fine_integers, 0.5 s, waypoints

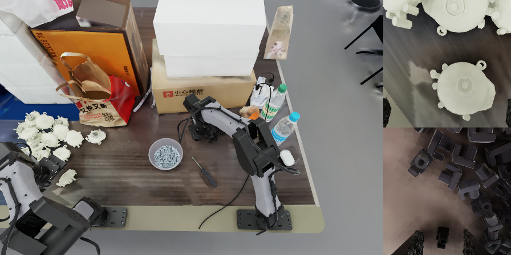R 332 -78 14, -1 -1 -100, 33 -94 0, 35. L 128 482 93, 11 19 -98, 87 -50 0, 93. Camera -44 -37 858, 45 0 -89, 1 -100 0
33175,-7750,1427,30919,5324,-208,3459,12787,48189,9251,-26140,-15108,-2961,9255

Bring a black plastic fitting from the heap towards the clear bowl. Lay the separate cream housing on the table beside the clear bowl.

33181,-7751,1430,30924,5313,-198,3404,13960,45832,10869,-25975,-15046,-3218,9382
